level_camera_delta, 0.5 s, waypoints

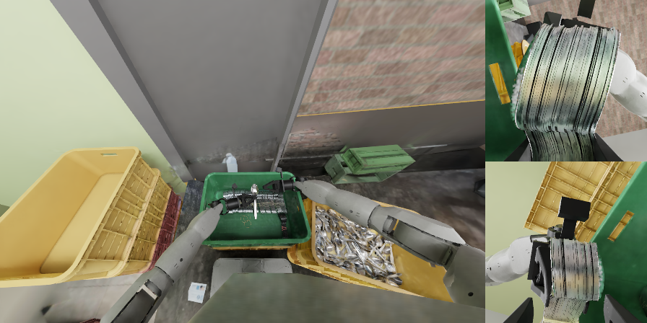R 127 694 339, -99 4 -10, -1 89 45, 47. L 62 719 286, 97 -3 25, 3 -97 -25, 39. Base. Camera 1345, 0 80 60, 100 0 0

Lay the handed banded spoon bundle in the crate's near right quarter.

R498499500501500500532 L500498501500500500461
